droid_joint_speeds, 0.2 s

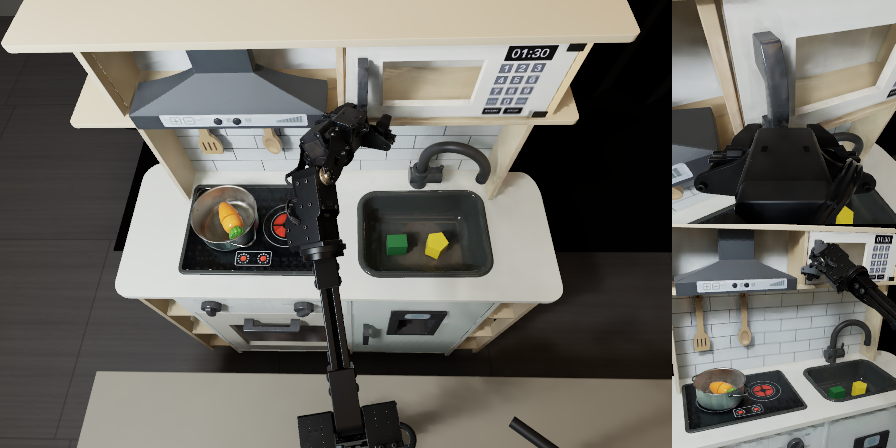R joints 5 -5 -18 -38 56 37, 385 -46 290, 81 -44 -38, -47 -88 1, 39. Camera 0 -1 736, 46 1 -89, -6 -100 -4

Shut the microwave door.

[0.02, -0.01, 0.00, -0.02, 0.02, 0.02, 0.22]
